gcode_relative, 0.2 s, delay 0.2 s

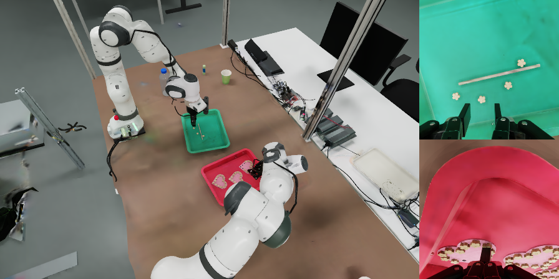R 525 -79 23, -39 52 -76, -80 -60 0, 0. L 357 348 65, 1 1 -100, -39 -92 -1, 33. Camera 48 -609 1196, 24 56 -79, 92 -40 0

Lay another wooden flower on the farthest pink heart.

T1 G91 G1 X-0.1 Y-0.3 Z0.0 A0.0 B0.0 C0.0 S0.5
T2 G91 G1 X0.4 Y-0.3 Z-9.6 A-0.1 B0.2 C0.1 S33.3
